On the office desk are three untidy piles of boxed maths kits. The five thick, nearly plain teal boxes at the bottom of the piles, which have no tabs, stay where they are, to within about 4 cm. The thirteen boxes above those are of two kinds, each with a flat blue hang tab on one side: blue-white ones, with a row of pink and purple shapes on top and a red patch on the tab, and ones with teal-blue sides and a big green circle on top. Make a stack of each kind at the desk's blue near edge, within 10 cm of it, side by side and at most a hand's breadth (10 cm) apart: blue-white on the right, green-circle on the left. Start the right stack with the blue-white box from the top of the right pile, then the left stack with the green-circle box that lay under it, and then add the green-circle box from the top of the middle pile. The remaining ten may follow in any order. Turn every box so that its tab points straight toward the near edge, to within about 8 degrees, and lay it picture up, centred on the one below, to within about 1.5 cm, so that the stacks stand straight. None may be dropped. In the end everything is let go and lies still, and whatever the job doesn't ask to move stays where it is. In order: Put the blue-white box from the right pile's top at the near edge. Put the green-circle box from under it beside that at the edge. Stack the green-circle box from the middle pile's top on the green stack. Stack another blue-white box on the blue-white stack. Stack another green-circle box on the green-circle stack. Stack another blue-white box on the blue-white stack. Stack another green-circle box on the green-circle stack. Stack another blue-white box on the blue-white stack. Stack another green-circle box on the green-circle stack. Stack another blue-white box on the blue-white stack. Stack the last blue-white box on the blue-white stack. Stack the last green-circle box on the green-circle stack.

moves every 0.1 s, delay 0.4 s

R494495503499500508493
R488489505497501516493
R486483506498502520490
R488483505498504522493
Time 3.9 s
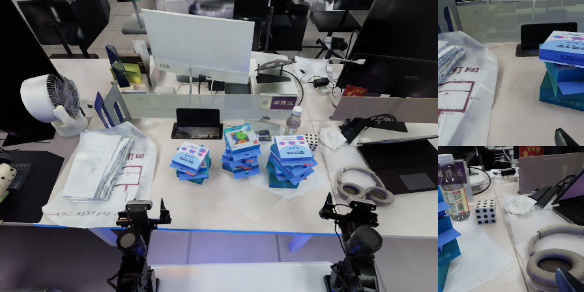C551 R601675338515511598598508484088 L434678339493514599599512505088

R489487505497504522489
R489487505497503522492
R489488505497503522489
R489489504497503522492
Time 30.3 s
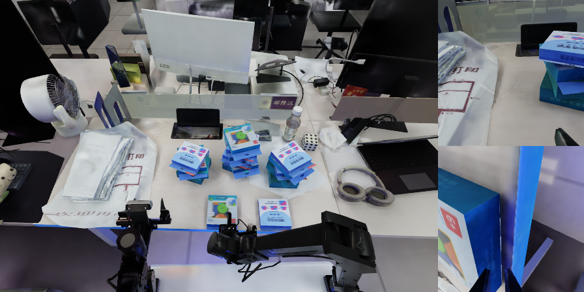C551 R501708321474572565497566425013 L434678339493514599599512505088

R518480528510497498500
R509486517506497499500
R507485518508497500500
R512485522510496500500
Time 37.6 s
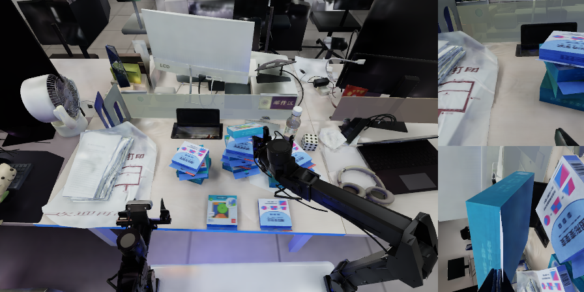C551 R527645378469524592504597476002 L434678339493514599599512505088

R493501487499502500499
R487501474499503500499
R483504466498503500499
R485506466498504499499
R486507467498505499499
R486509468498505499499
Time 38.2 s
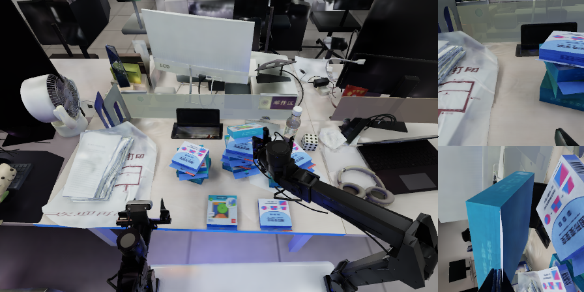C551 R526645375470523593503597477002 L434678339493514599599512505088

R487512468498506499499
R487514468498506498499
R493511481498505498499
R493516483498505498499
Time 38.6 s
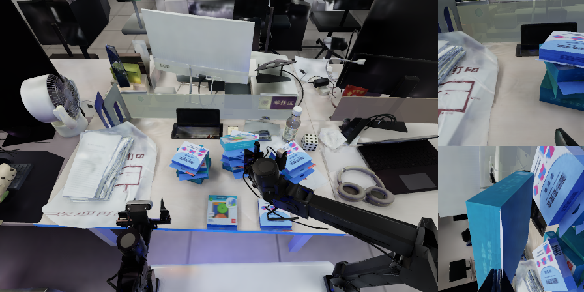C551 R519645361473524593502597476002 L434678339493514599599512505088

R491518479498507498499
R485522472498507498499
R493515483499505498499
R496518487500506498499
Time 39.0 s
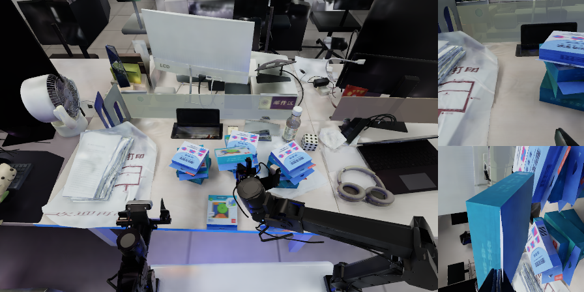C551 R514649351477525594500597474002 L434678339493514599599512505088

R494524485500507499499
R490532479499506497499
R495520487499504498499
R499520492500505498499
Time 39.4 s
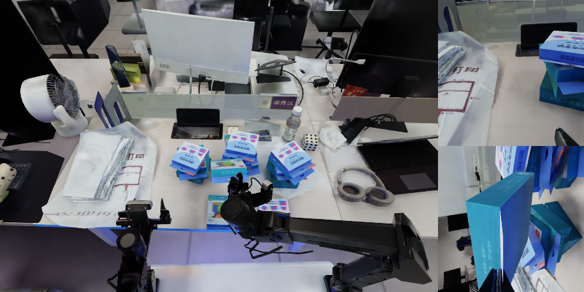C551 R509655342481527594500596472002 L434678339493514599599512505088

R497526492501505498499
R494536488500504496499
R499523492500503497499
R502522492498503497499
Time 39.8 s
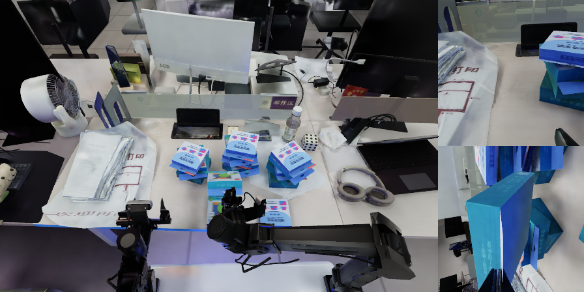C551 R505664336485529595498595470002 L434678339493514599599512505088

R501528490496504497499
R499537487493503496499
R501536485488501497499
R502533485483501498499
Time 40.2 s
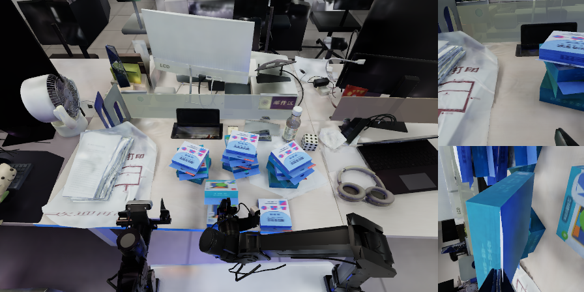C551 R502674332488531594497595469002 L434678339493514599599512505088

R503532487480500498499
R504533487479500497499
R505521492487500496499
R505519494489500496499
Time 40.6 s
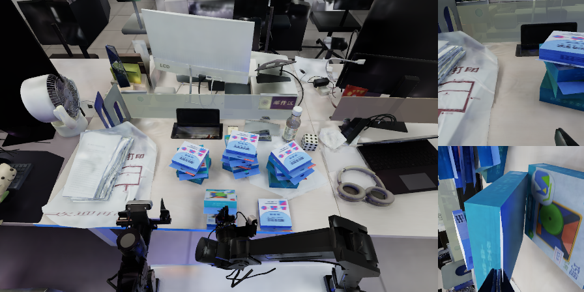C551 R501685328490541591495591458002 L434678339493514599599512505088

R506519495489500496499
R505520494488499496499
R506517495491499496499
R506515496495500496499
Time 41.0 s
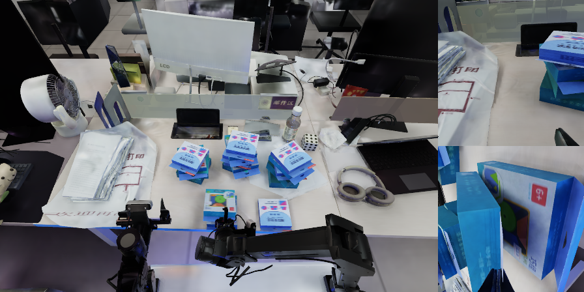C551 R500693324489558581494581441002 L434678339493514599599512505088

R506514496497500495499
R506514497498500495499
R507514497498500495499
R507514497498500496499
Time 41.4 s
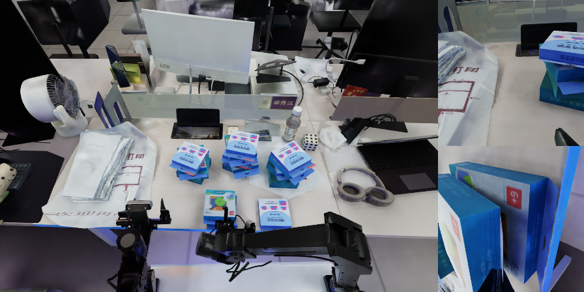C551 R500698323489567573494573432002 L434678339493514599599512505088

R507512497498500496499
R507509497499500496499
R507507498499500495499
R507507498499500495499
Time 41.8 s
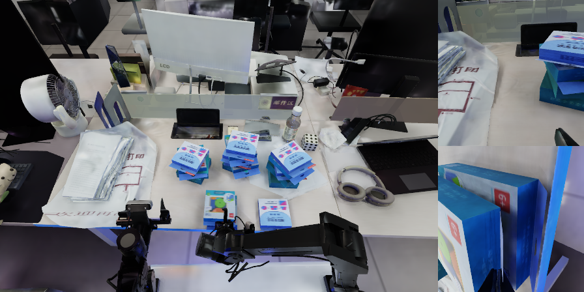C551 R500700323489568572494572431002 L434678339493514599599512505088

R507506498499500495499
R507505498499500495499
R505504498499499496499
R503502499
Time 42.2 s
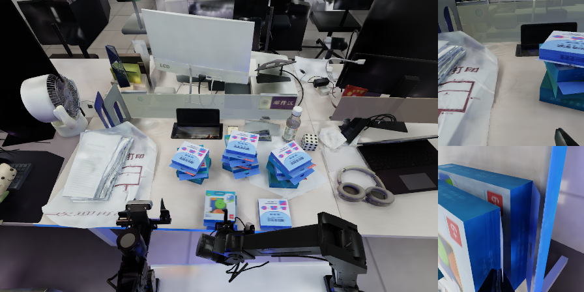C551 R500702323489569572494572430002 L434678339493514599599512505088

R501502499
hold
hold
hold
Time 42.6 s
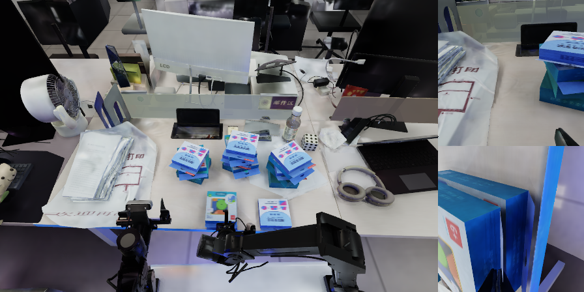C551 R501703323491570571496571430002 L434678339493514599599512505088

hold
R500500499500500500514
R500500499500500500508
R501499499500500500505
R501498499
R501489490500501500505
R501480481500501501505
R503464492502501502500
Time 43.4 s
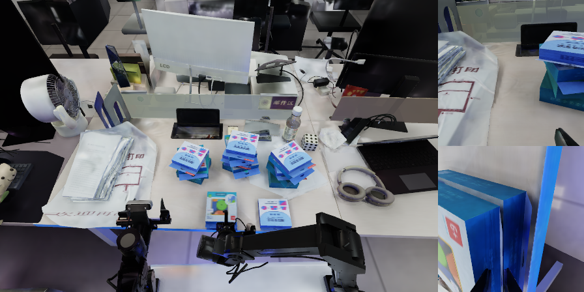C551 R501703322491570571498571430010 L434678339493514599599512505088

R507454509504503501500
R511460526507504500500
R513473533509504499500
R512481537509504499500
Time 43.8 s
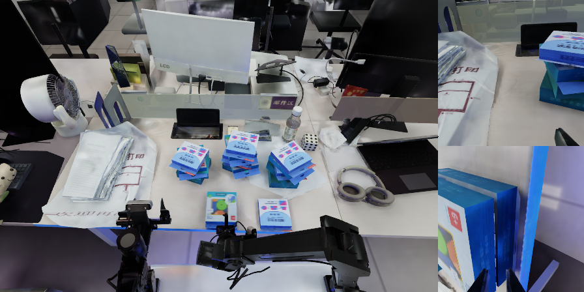C551 R502699317491571570499570429014 L434678339493514599599512505088

R507486525507502500500
R507485525508502501500
R508484530509503500500
R510480538511505500500
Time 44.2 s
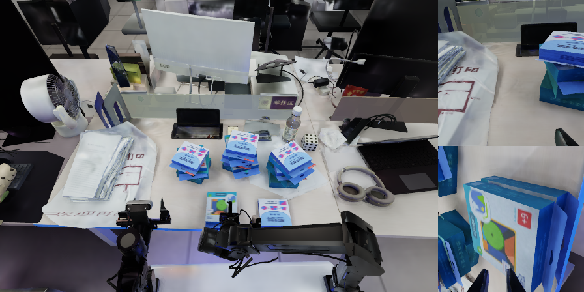C551 R505687326494566575495575434014 L434678339493514599599512505088

R507484527508503500500
R506484526508502501500
R508483531509503501500
R511480538511505501500
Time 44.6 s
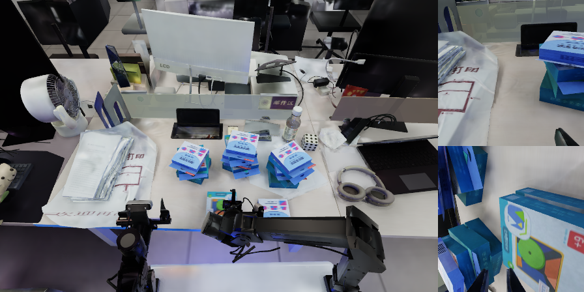C551 R508684336497559580493580441014 L434678339493514599599512505088

R508484526509503501500
R507485524507502500500
R507484527506502500500
R508483529506503501500
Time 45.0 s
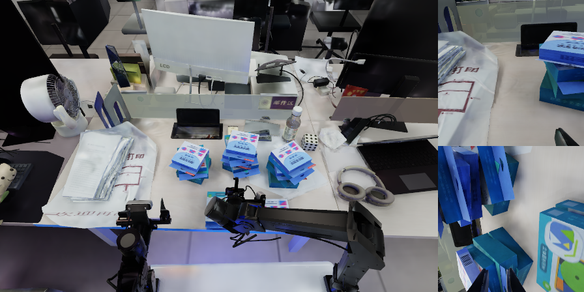C551 R510679347500552585491585448014 L434678339493514599599512505088

R505485524505502501500
R503488519504501501500
R502490516503500501500
R501491513
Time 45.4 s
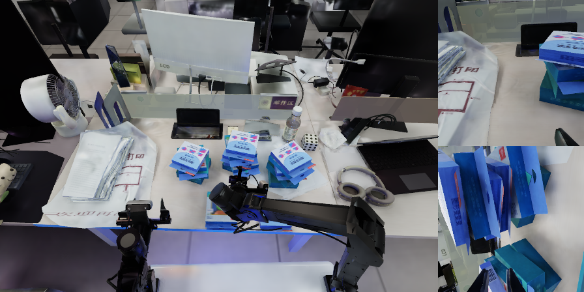C551 R514676357503546589490589455014 L434678339493514599599512505088

R500493511502500501500
R499494509
R499494509502500502500
R500493509502500502500
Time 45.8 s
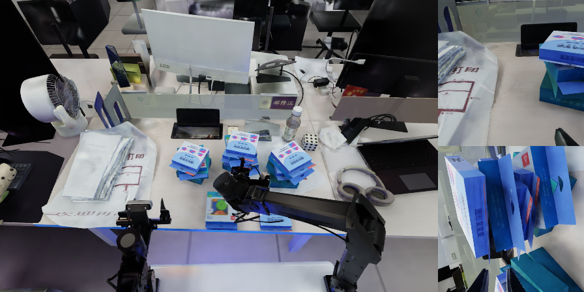C551 R516672363505542590489590458014 L434678339493514599599512505088

R500493510
R499494507
R498495504
R497496502
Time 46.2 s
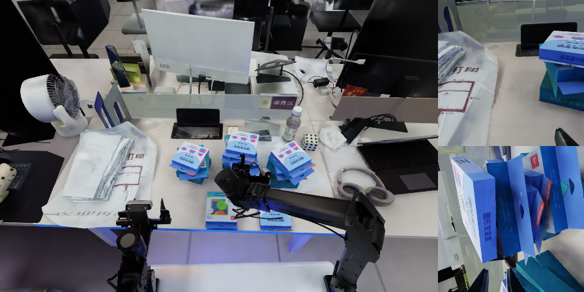C551 R516671366505541591489591459014 L434678339493514599599512505088

R497496502
R498496502
R498497502
R499498501
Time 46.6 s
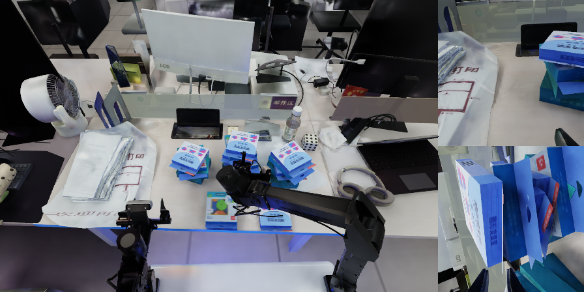C551 R517671368505541591489591460014 L434678339493514599599512505088

hold
hold
hold
R502504507
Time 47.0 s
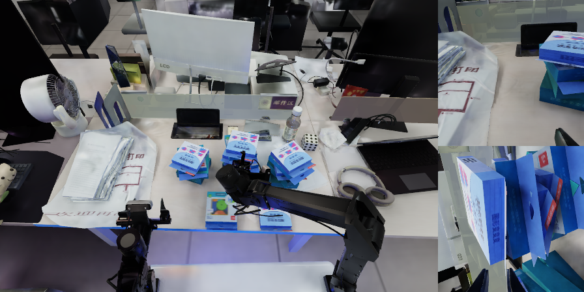C551 R516670368504541591488591460014 L434678339493514599599512505088

R503508513
R504512517500501499500
R503513516
R502511517
R502508518
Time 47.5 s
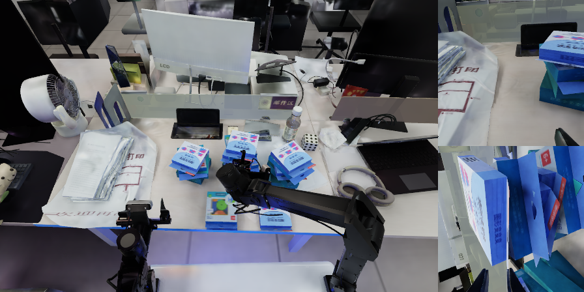C551 R516670369504540591488591460014 L434678339493514599599512505088

R501505516
R500504513
R499502507501499501486
R499500503501499500486
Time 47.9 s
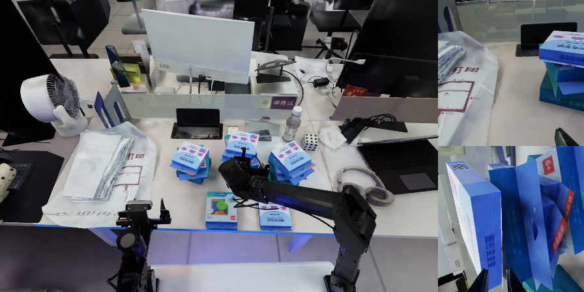C551 R518675376506541591488591460014 L434678339493514599599512505088

hold
R501500500
R501489499
R501479499
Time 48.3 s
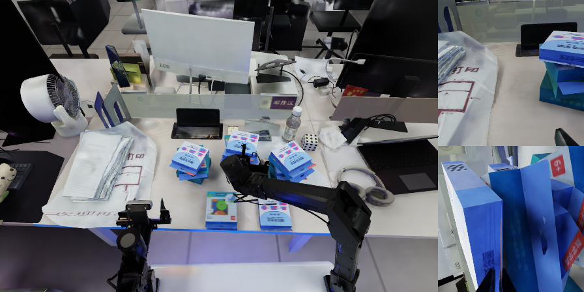C551 R518676381505540591488591461003 L434678339493514599599512505088

R501460499505500500499
R502448500509501499499
R501443493513498497499
R499443484514494496499
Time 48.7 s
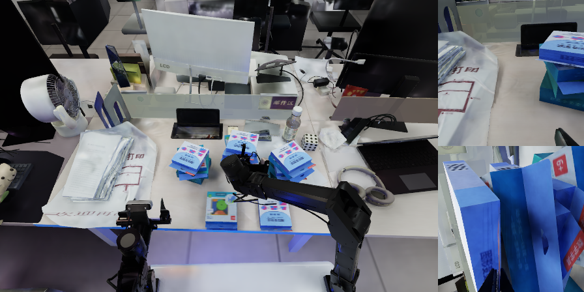C551 R518675381505540591489591460002 L434678339493514599599512505088

R499463487510495497499
R501483496505499498499
R503498500
R503500500
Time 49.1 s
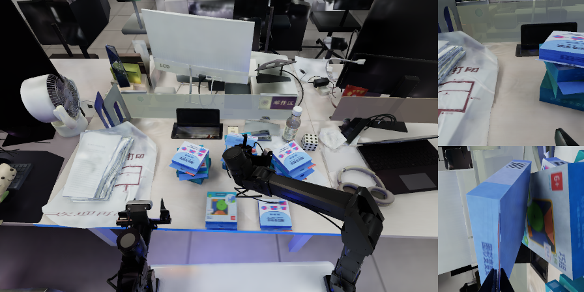C551 R517657380502530595491595470002 L434678339493514599599512505088

R503500500
R503499500
R502499500
hold
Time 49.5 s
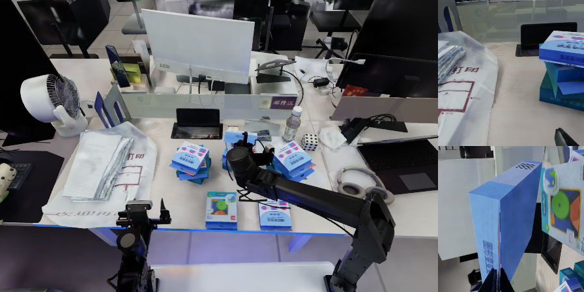C551 R517651377499524597493597476002 L434678339493514599599512505088

hold
hold
hold
R506503486500499501499
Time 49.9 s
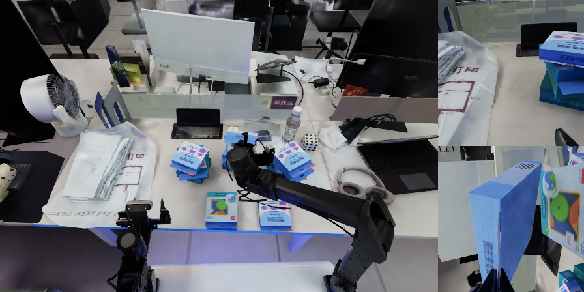C551 R517651377500524597494597476002 L434678339493514599599512505088

R511506473499498501499
R508502479
R508502479500499501499
R512507472500498500499
R514508466
R508502479
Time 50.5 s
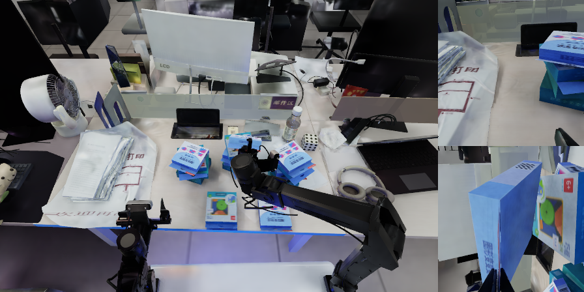C551 R520652372499524597494597476002 L434678339493514599599512505088

R508504480500499502499
R512509473499498501499
R514512467499497501499
R509508479
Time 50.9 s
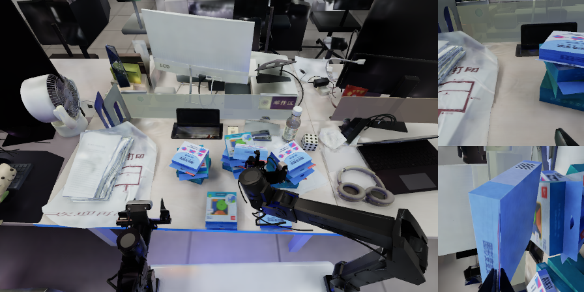C551 R525654362497524597496597476002 L434678339493514599599512505088

R510510480499499500499
R512514474499498500499
R515517469499497500499
R510511481
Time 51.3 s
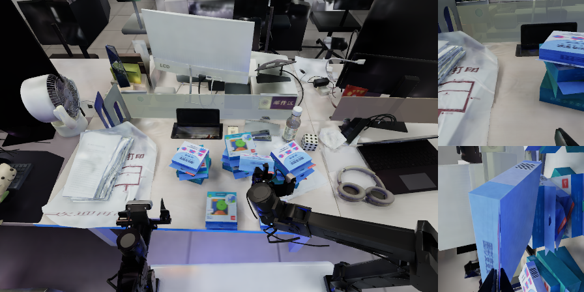C551 R530657352493524597495597475002 L434678339493514599599512505088

R512513483499499500499
R515518478499498500499
R518523474498498499499
R512515484
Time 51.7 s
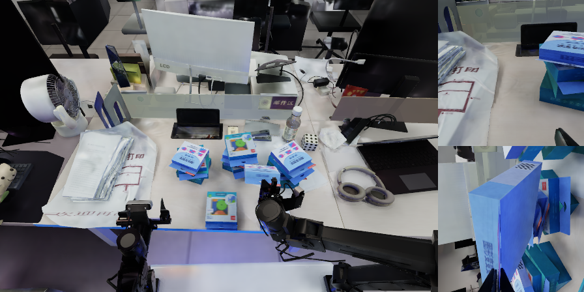C551 R534662343490525596496597474002 L434678339493514599599512505088

R514519490499499500499
R518526491
R520531490499497500499
R511518494
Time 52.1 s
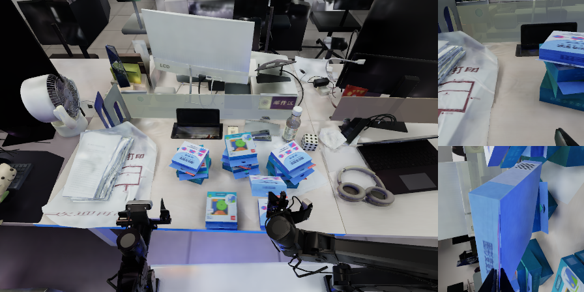C551 R540668335487526596497596473002 L434678339493514599599512505088

R505520492496498500499
R505528490492498500499
R508538487490498500499
R504540484486498500499
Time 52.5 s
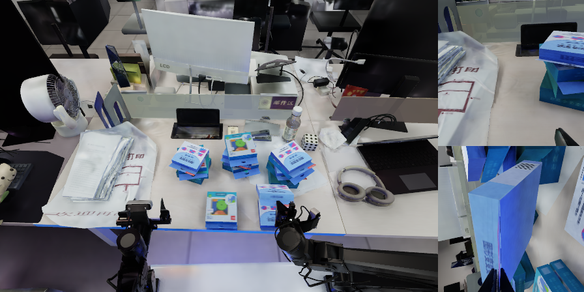C551 R547677332486527595497596473002 L434678339493514599599512505088

R500536484484499501499
R499529486486499501499
R499523489487500501499
R499521492488500501499
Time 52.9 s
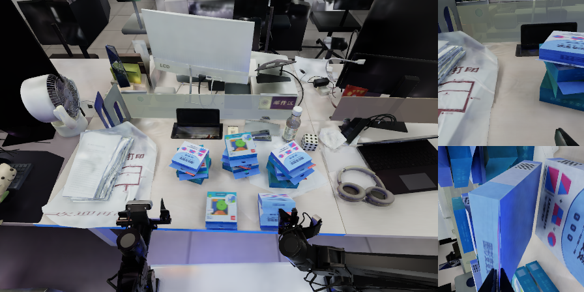C551 R550687329484534593497594465002 L434678339493514599599512505088

R499520492489500500499
R499517493491499500499
R500512495493499500499
R500510496496500500499
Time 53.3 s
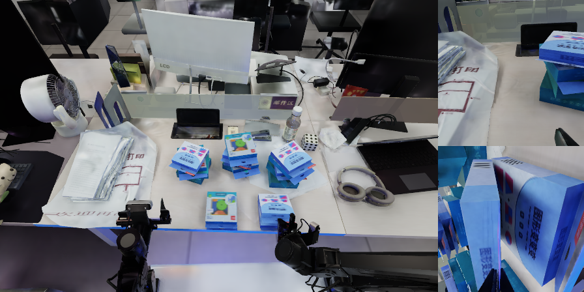C551 R550696324483548586497587450002 L434678339493514599599512505088

R501512497497500499499
R501512497
R500511497
R500511497
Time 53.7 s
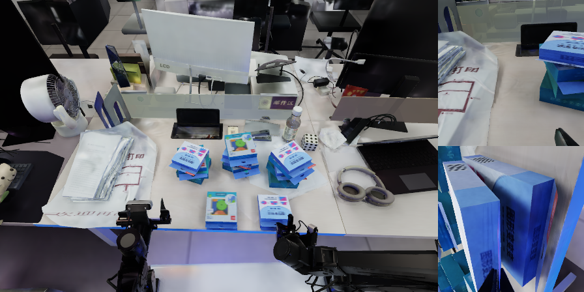C551 R550701323483555581496582443002 L434678339493514599599512505088

R501509497
R501506497
R501504498
R501503498
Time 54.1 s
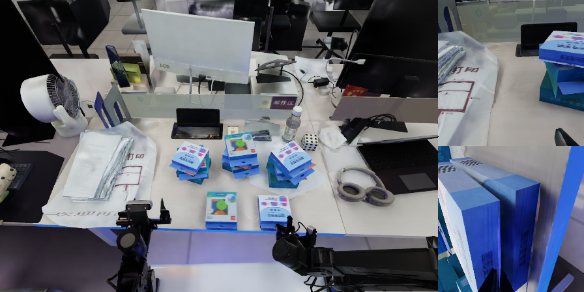C551 R550704323483556581496582442002 L434678339493514599599512505088

R501503498
R501503498
R501503499
R501502499
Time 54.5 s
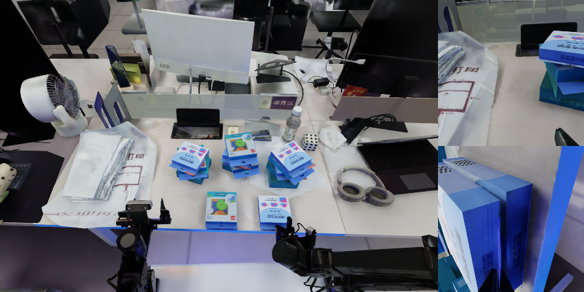C551 R550705322483556581496582442002 L434678339493514599599512505088

hold
hold
hold
hold
R500500500499500500514
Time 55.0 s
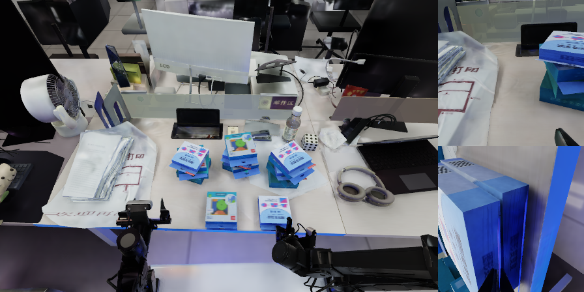C551 R550705322483557580497581442002 L434678339493514599599512505088

R500500499499500500508
R500499498500500500505
R500498498
R502490489500500500505
R504483481500501500505
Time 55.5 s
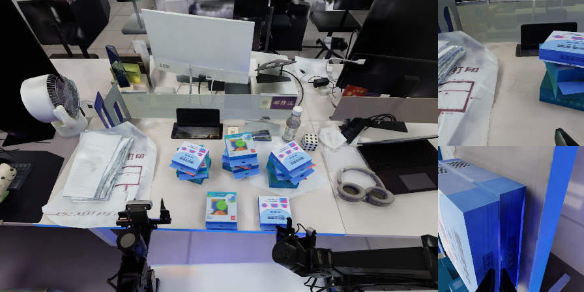C551 R550706322483558580497581441004 L434678339493514599599512505088

R503470493503501499500
R501460509506502498500
R493465524510501498500
R490477531511499497500
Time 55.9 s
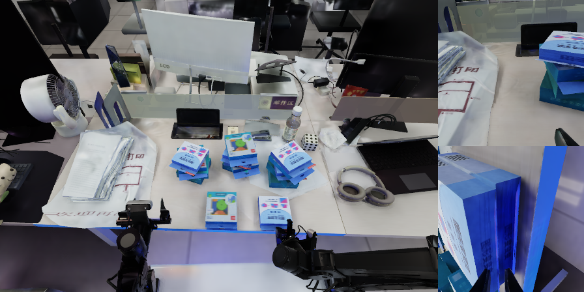C551 R549704318481559579497580440012 L434678339493514599599512505088

R486483534511497498500
R487487523508497499500
R486489523509496499500
R485488529511497499500
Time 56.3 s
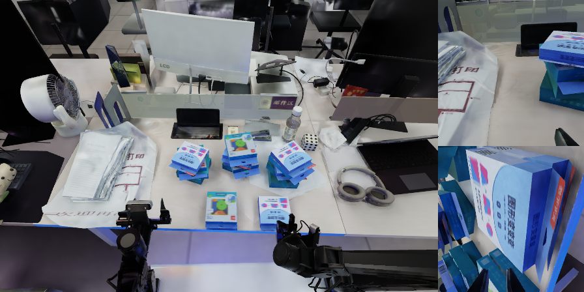C551 R548692322482553583496584446014 L434678339493514599599512505088

R482484534513497501500
R486487523509497501500
R486488523509496500500
R485489529511497500500
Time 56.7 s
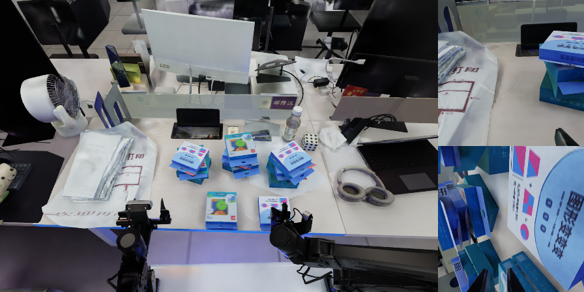C551 R544688331481545587499589454014 L434678339493514599599512505088

R481485535513496501500
R485485524510497502500
R485487523509497502500
R486492526508498501500
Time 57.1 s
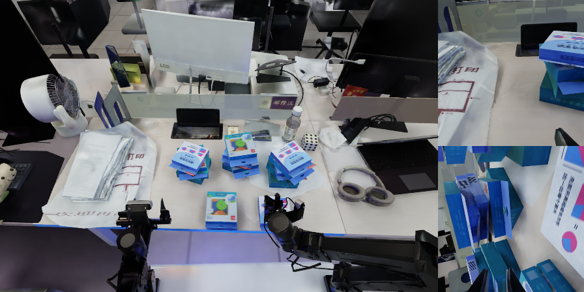C551 R538685342479534592501594466014 L434678339493514599599512505088

R486492527507498501500
R487490522506498501500
R489492518505498501500
R492494514504498501500
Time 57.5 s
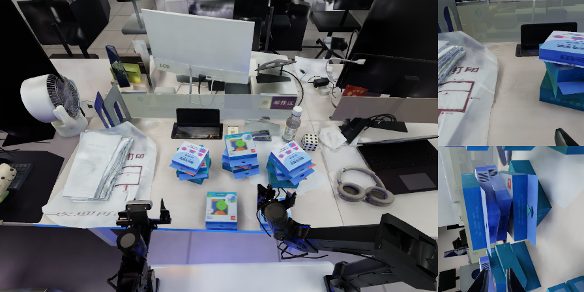C551 R533683352477524594501597476014 L434678339493514599599512505088

R493495512504498501500
R494495510503499501500
R494495508503499500500
R495495508503499500500
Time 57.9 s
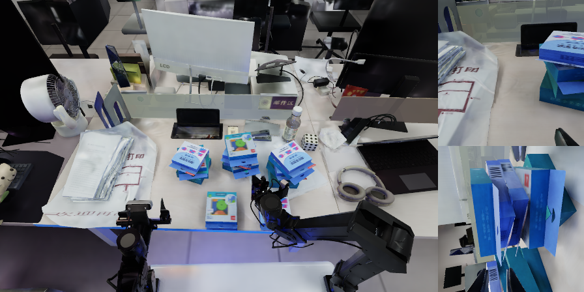C551 R529682360476518595501598481014 L434678339493514599599512505088

R495495508503499501500
R496495508503499501500
R496495505
R498495503
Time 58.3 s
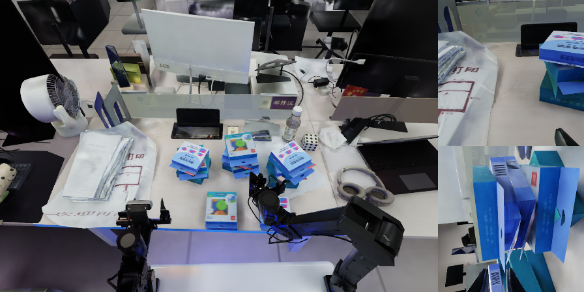C551 R527682364475516596501599484014 L434678339493514599599512505088

R498496501
R498496501
R498496501
R499496501
